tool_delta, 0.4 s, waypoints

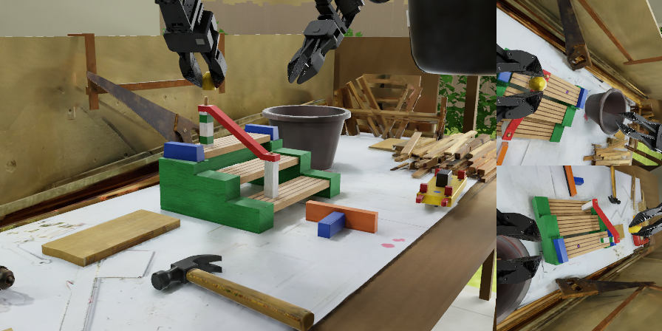R 115 112 1352, -51 75 -43, -65 0 76, 23. L -77 98 1093, 17 70 69, 97 0 -24, 24. Camera 351, 0 23 97, 100 0 0

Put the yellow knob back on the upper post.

R500500500500500500501 L517488517500500500486
